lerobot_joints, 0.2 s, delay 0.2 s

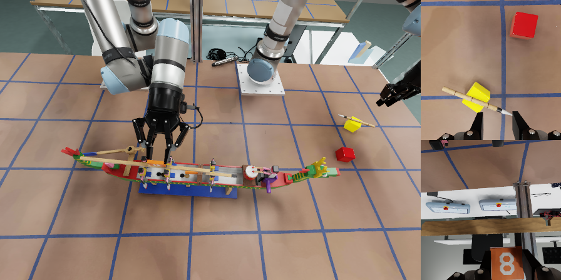R joints 114 -71 109 -188 -117 -167, 644 -79 312, 88 -9 -46, 10 100 -2, 35. L joints -29 -94 -106 -70 90 61, 356 748 220, 0 0 -100, 1 -100 0, 33. Camera 816 17 706, -50 7 -86, 2 100 6
{"right_j1.pos": 114.0, "right_j2.pos": -70.9, "right_j3.pos": 109.1, "right_j4.pos": -188.1, "right_j5.pos": -116.6, "right_j6.pos": -166.5, "right_grip.pos": 40, "left_j1.pos": -28.7, "left_j2.pos": -94.0, "left_j3.pos": -105.6, "left_j4.pos": -70.0, "left_j5.pos": 89.6, "left_j6.pos": 61.2, "left_grip.pos": 37}

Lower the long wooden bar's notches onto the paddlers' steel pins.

{"right_j1.pos": 119.7, "right_j2.pos": -63.0, "right_j3.pos": 114.4, "right_j4.pos": -212.7, "right_j5.pos": -121.9, "right_j6.pos": -169.6, "right_grip.pos": 0, "left_j1.pos": -28.7, "left_j2.pos": -94.0, "left_j3.pos": -105.6, "left_j4.pos": -70.0, "left_j5.pos": 89.6, "left_j6.pos": 61.2, "left_grip.pos": 38}
